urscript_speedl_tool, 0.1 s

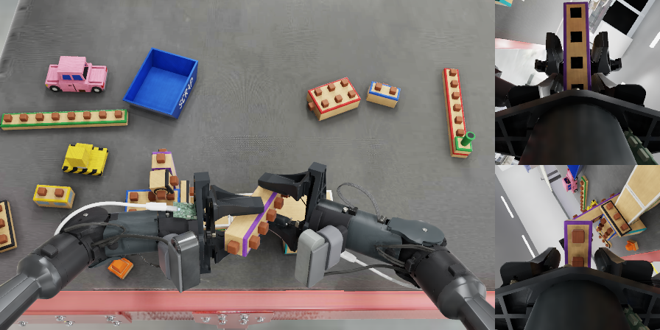R 52 641 278, -87 26 43, 1 86 -51, 44. L 29 616 235, 99 9 15, 1 -87 49, 32. Camera 840, 3 88 47, 100 -3 0

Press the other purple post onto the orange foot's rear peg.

speedl(in_tool([-0.006, -0.001, -0.059, 0.00, 0.00, 0.00]), a=5) # right
rq_move(118) # right
speedl(in_tool([0.000, 0.000, 0.000, 0.00, 0.00, 0.00]), a=5) # left
rq_move(255) # left
